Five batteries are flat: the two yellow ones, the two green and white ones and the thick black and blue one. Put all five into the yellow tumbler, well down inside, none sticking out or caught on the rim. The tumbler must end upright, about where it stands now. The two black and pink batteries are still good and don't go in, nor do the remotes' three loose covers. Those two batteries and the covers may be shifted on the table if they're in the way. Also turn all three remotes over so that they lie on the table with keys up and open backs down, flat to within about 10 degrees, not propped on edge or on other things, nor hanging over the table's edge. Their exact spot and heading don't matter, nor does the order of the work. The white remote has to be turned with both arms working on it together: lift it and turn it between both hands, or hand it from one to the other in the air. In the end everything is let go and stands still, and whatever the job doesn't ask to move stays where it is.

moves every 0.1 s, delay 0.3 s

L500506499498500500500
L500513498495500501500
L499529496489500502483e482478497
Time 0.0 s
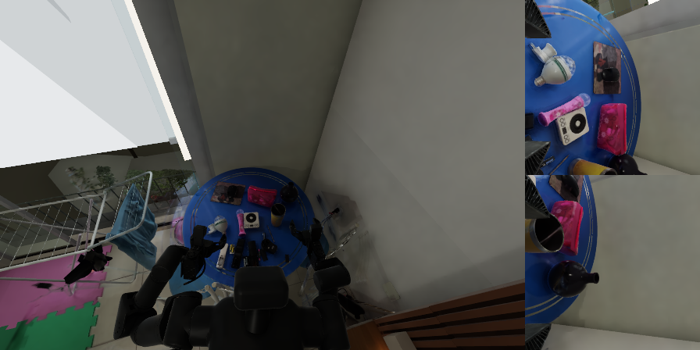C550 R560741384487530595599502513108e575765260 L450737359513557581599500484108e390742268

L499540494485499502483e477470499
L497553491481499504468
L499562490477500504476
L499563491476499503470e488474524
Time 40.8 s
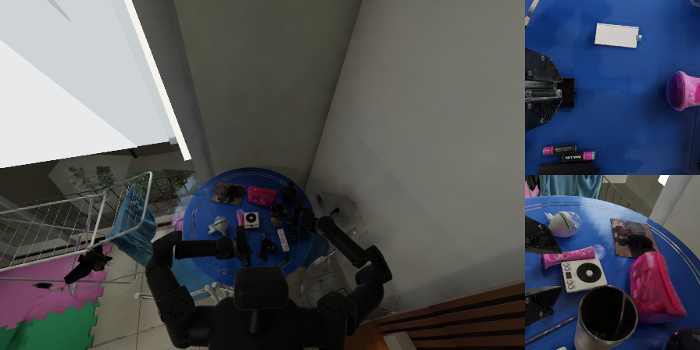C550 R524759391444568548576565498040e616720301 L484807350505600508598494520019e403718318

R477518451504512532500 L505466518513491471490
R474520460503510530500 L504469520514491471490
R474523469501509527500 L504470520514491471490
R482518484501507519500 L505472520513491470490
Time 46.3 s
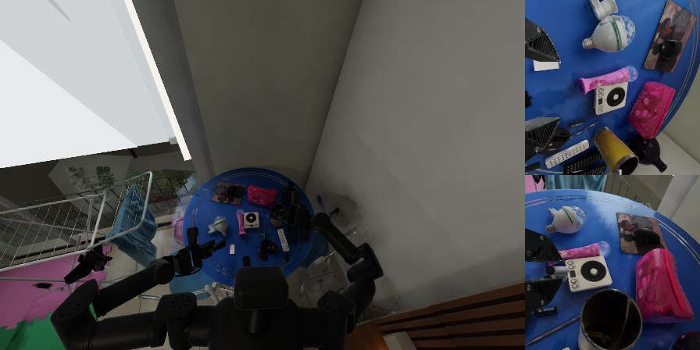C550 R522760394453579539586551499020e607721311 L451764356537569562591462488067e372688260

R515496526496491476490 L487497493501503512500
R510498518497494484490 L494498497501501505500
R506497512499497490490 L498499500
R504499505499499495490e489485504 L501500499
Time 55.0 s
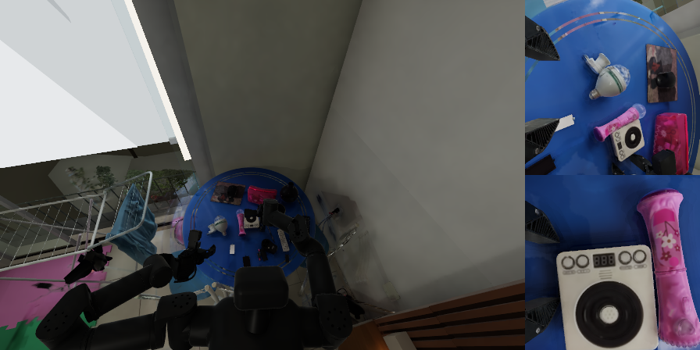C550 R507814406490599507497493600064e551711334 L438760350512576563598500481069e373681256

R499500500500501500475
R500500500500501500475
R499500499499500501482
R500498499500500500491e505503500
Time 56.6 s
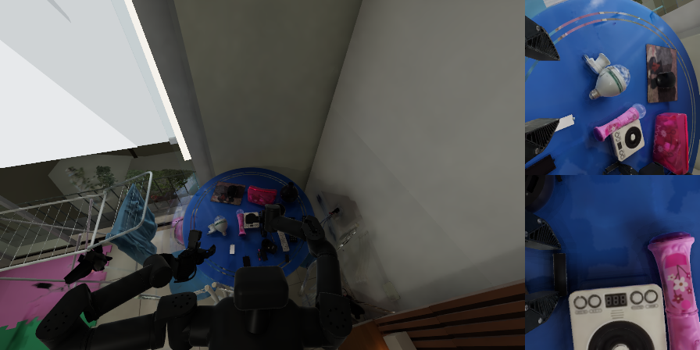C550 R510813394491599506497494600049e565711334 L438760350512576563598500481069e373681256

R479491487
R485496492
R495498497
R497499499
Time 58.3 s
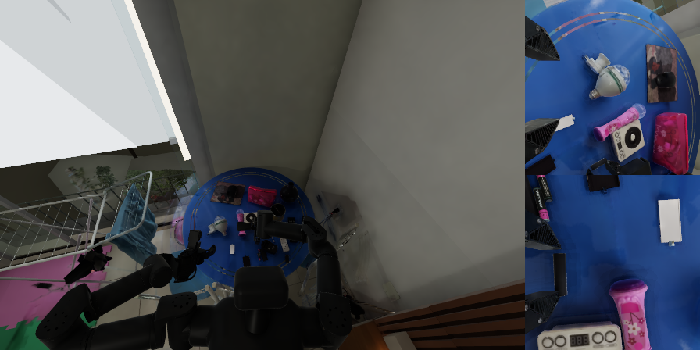C550 R500809383490599506497493600049e565711334 L438760350512576563598500481069e373681256

R500506499
R500503500
R501502499
R500501499500500500514
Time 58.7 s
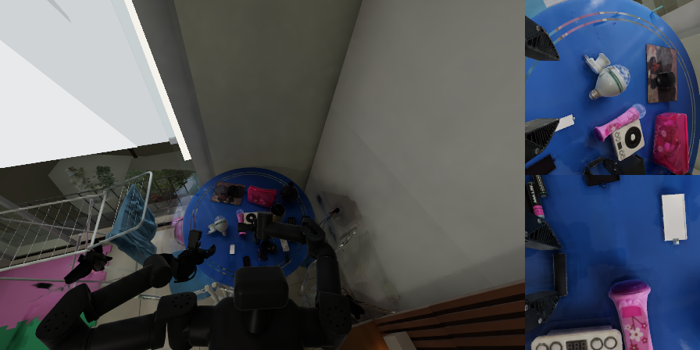C550 R500812383489599506497494600049e565713333 L438760350512576563598500481069e373681256

R500501499500500500512
R501501499500500500509
hold
hold
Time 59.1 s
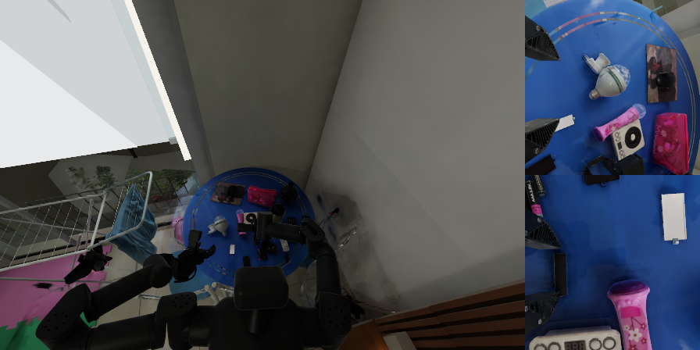C550 R499813383489599506497493600054e564714333 L438760350512576563598500481069e373681256

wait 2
R500497500
R499494500
R498485502500503500500
R497478503500505500500
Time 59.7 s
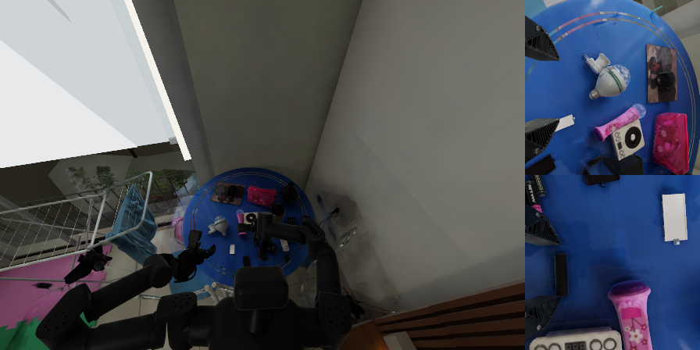C550 R500813383489599506497493600059e565713333 L438760350512576563598500481069e373681256

R495476505501513501495e495502500
R494477504501521501495e489510498
R491484498499528503491
R492489497498533503493
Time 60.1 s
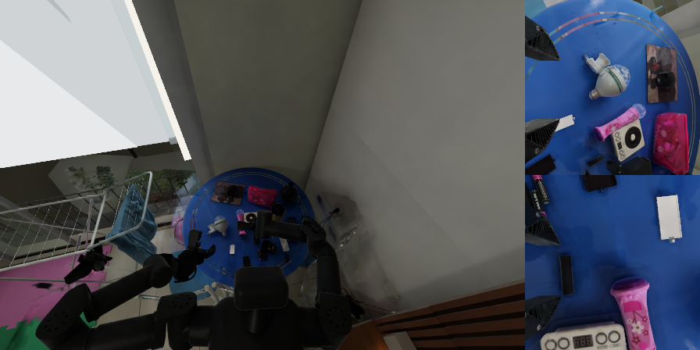C550 R500808383491599507505494600059e564713334 L438760350512576563598500481069e373681256

R493493495497536504490
R493492498497537504492
R498492501498542502489e483508496
R497492499497548503492e489518492
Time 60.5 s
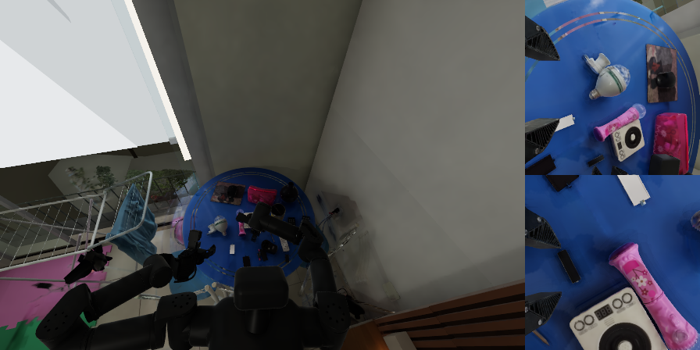C550 R499802383493599511544493590051e557718332 L438760350512576563598500481069e373681256

R498494497496554503489e497528487
R503496495494559502492e504536483
R509498492492559501491e508537482
R514501488490555500494e510535482
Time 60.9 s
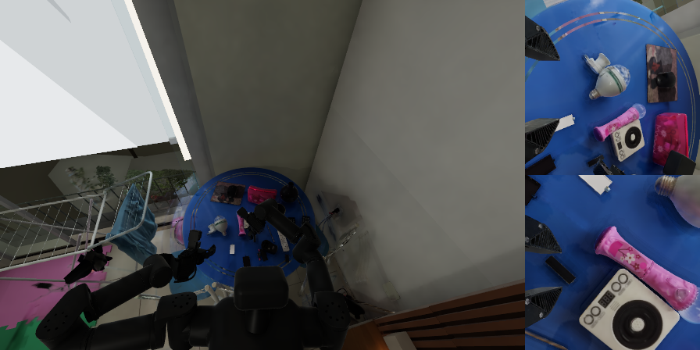C550 R496800384493599515572495569039e553721331 L438760350512576563598500481069e373681256

R513505486491539500494e510523487
R503505491496517501500
R500501499499505500500
hold
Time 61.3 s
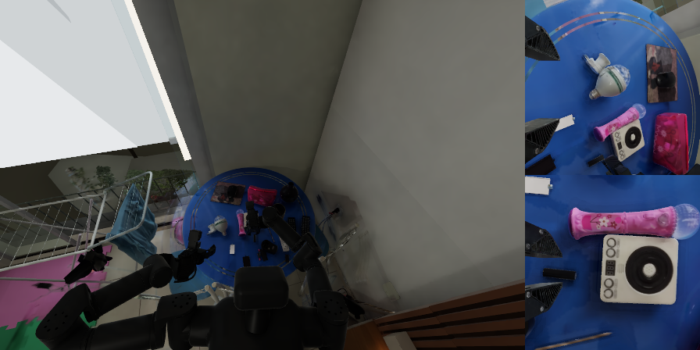C550 R497798384499599512599500512030e555730326 L438760350512576563598500481069e373681256

hold
R499498501
R499498501
R499499501
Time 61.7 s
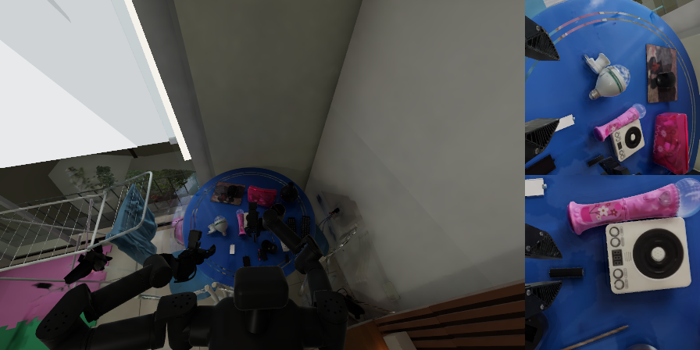C550 R497800383500600510600500503027e557733325 L438760350512576563598500481069e373681256

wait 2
R500505501
R500511500
R501522499
R500531498e501497502
R502530496e502495503
R506521501
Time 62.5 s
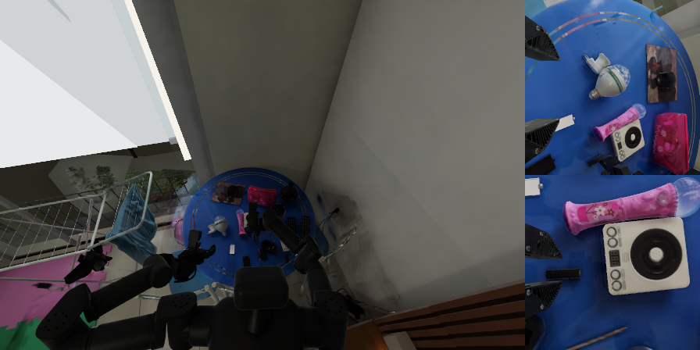C550 R497802384499599511600501502027e556732325 L438760350512576563598500481069e373681256

R504512501
R501507499
R500504499e503495503
R500503499e503495503
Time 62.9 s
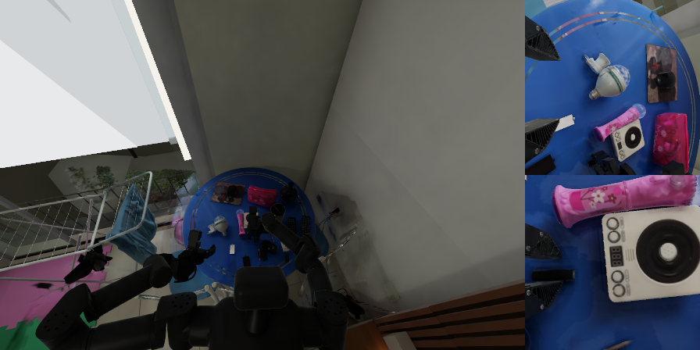C550 R497812383499599510600501502027e556731325 L438760350512576563598500481069e373681256

R504501502
hold
R501501500501500500472
R501501501501500500472
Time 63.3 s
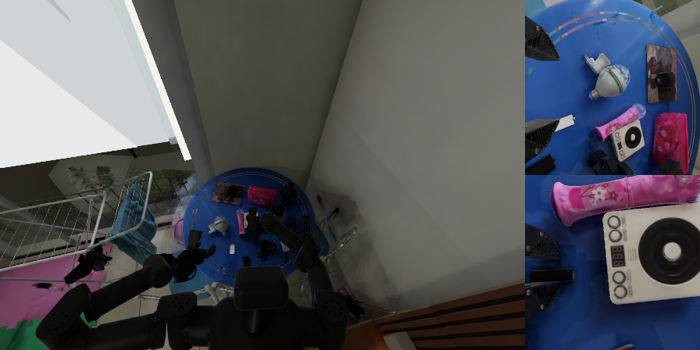C550 R497813383499600510600501503027e556730326 L438760350512576563598500481069e373681256

R500501499500500500482
R500501499499500499487e501493504
R501495499500500499487e504490506
R503488501501499499487
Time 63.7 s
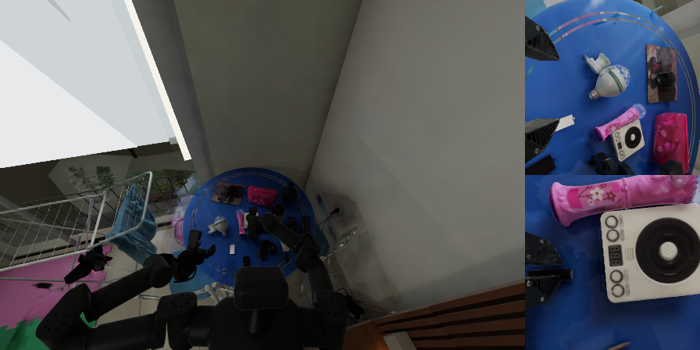C550 R497813383499599511600501503014e557730326 L438760350512576563598500481069e373681256

R504470504
R503455505502498500490
R507443510504497501490
R512438511505497502490e528472511
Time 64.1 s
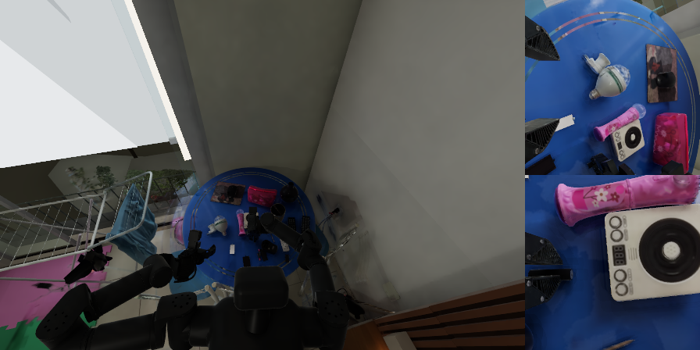C550 R497810382500600509600500503013e559727328 L438760350512576563598500481069e373681256

R522439517505497501490e532465511
R531442521506496499490
R537449525506496500490
R540453528505497501490
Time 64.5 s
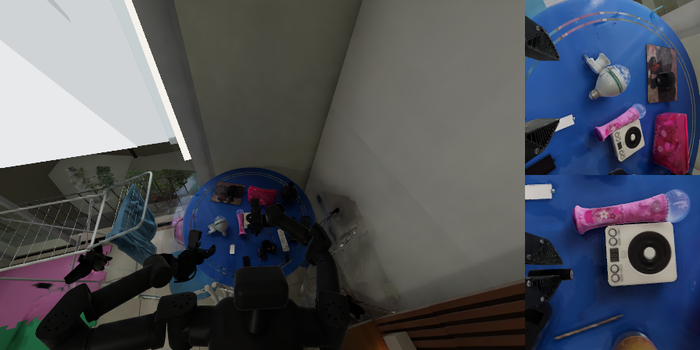C550 R501788384498599512600501507013e568720331 L438760350512576563598500481069e373681256

R544463533505498500490e521462503
R546471537505497500490e515461503
R544483537504497499490
R536493535504499500490
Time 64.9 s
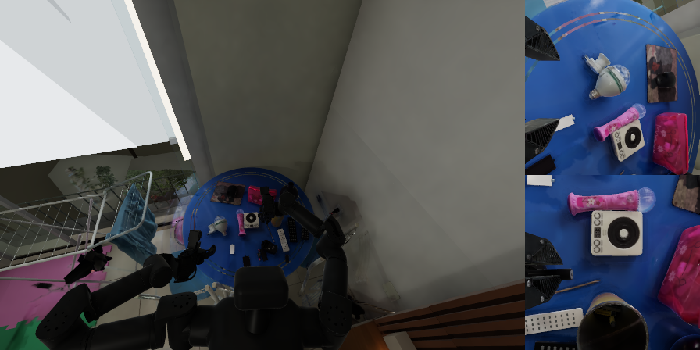C550 R516770394497598518599501513013e577708333 L438760350512576563598500481069e373681256

R521501523
R511502515501500500490
R502500507
R500498503
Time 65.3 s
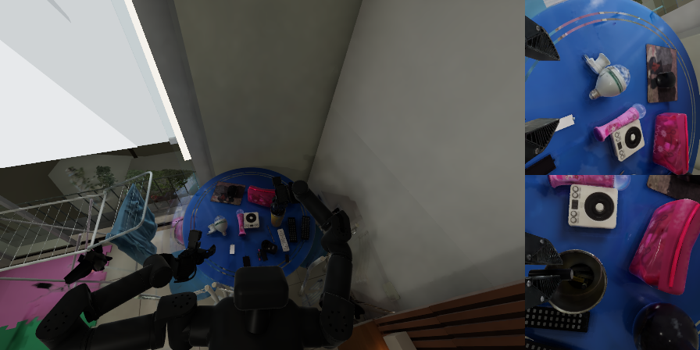C550 R532765407496597523599500516013e579698334 L438760350512576563598500481069e373681256

R499498501
R499498501
R499498501
R499498501
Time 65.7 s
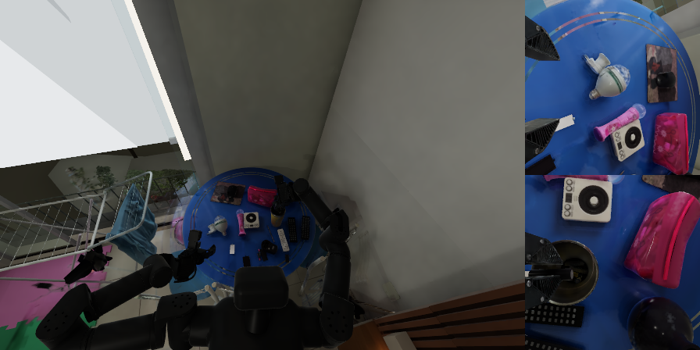C550 R533766410496597523599500517014e577697335 L438760350512576563598500481069e373681256

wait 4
R499505503
R498511505
R498525507
R498538509
R500540505
R500535504
R501524503
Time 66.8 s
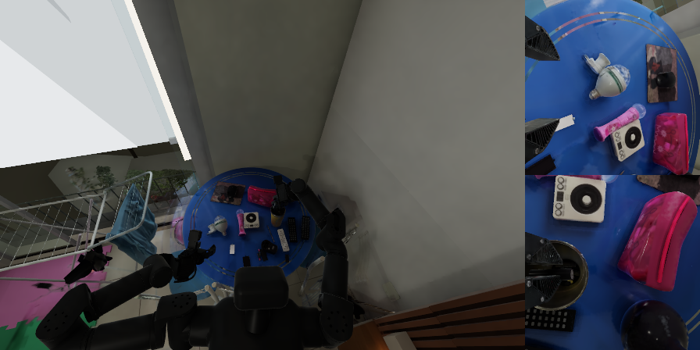C550 R532772414495597525599501517014e573698335 L438760350512576563598500481069e373681256

R501515500
R501507500500500499514
R502504499500500499508
R502502498500500500506
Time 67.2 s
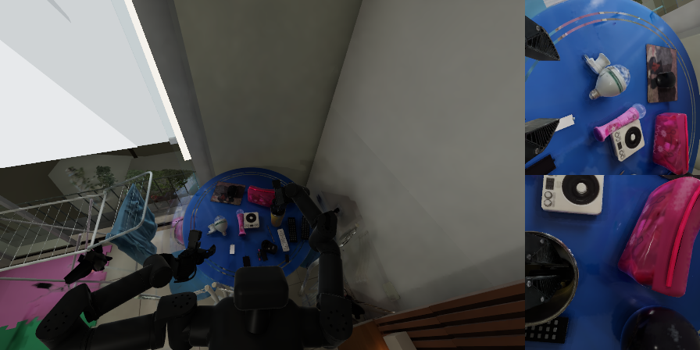C550 R531783416495597524599501517014e567701336 L438760350512576563598500481069e373681256

R502503498
R501503498
R501502499
R501496497
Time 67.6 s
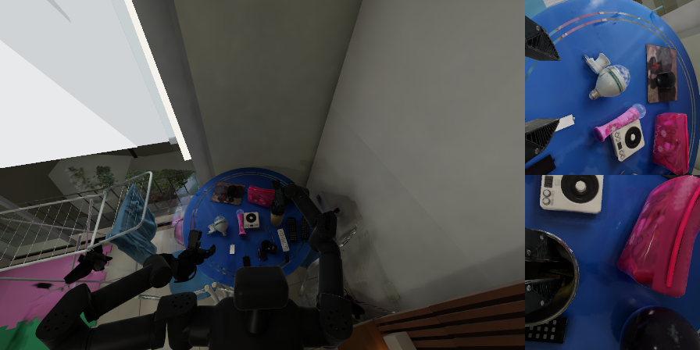C550 R532783416496597524598500517021e567701336 L438760350512576563598500481069e373681256

R501489496
R501475492500499500508
R502463489500499500508
R501451484500500500527
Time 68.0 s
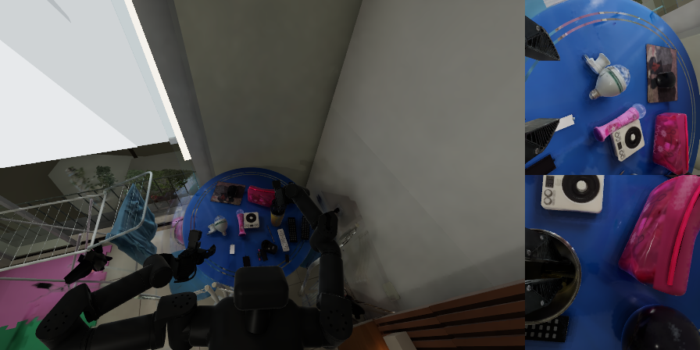C550 R532782415496597524599500517021e569701336 L438760350512576563598500481069e373681256

R501446479501500500523
R500453478501499501534
R501462479501500501524
R500476486501500500517
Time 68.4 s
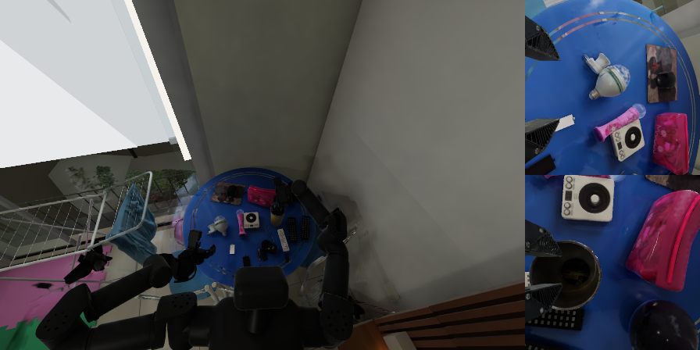C550 R532767408496597523599500517038e577699334 L438760350512576563598500481069e373681256

R500485492501499500507e512480496
R501493496e507482498
R506495501
hold
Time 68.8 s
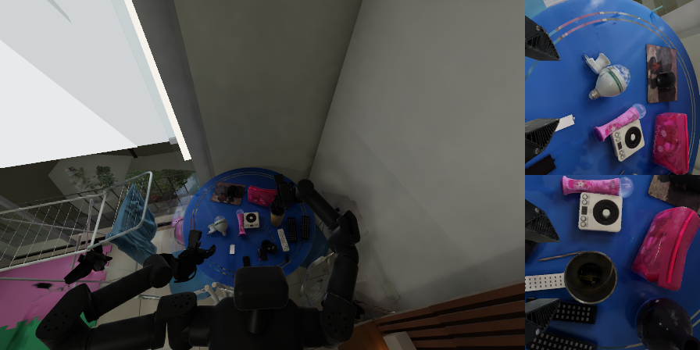C550 R532754401495597523598501517067e586696332 L438760350512576563598500481069e373681256

hold
hold
hold
hold
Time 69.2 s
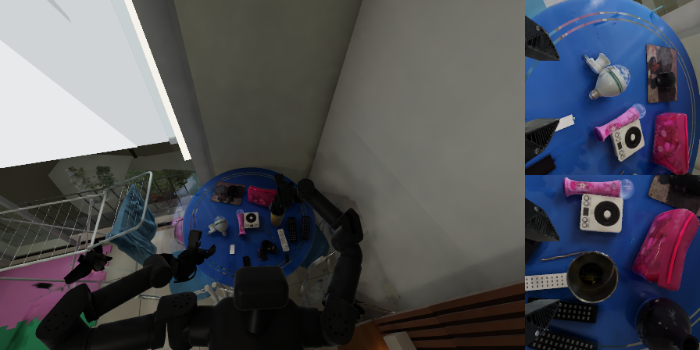C550 R532752401495597524598500518068e588692331 L438760350512576563598500481069e373681256

hold
hold
hold
hold
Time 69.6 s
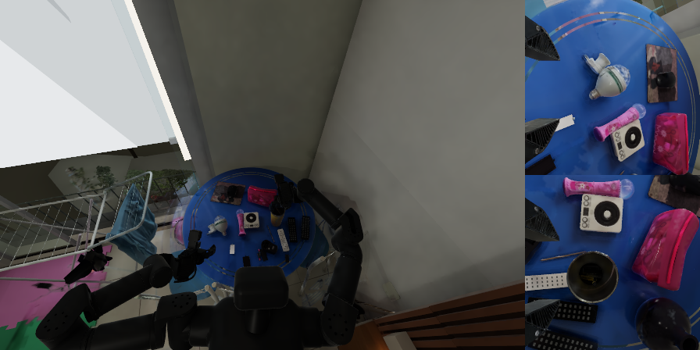C550 R532752401495597524598500518068e588692331 L438760350512576563598500481069e373681256

hold
hold
hold
hold
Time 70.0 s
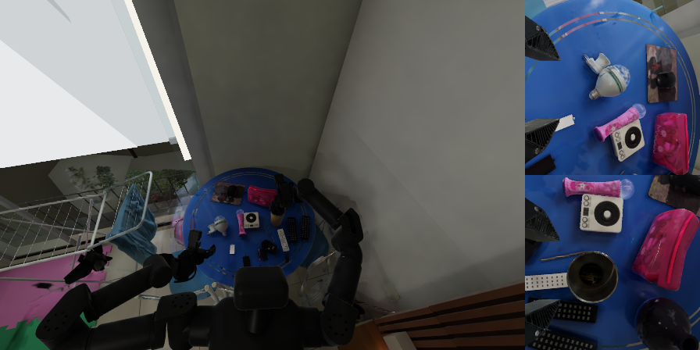C550 R532752401495597524598500518068e588692331 L438760350512576563598500481069e373681256

done
